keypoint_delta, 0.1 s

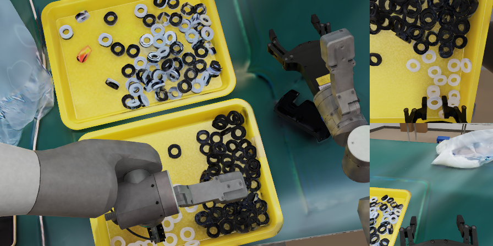R 188 957 395, -32 28 90, 94 -3 34, 70. L -54 1043 88, 0 100 0, 28 0 -96, 26. Camera 1098, 0 97 24, 100 0 0

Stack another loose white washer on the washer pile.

L493495499498500506502500492
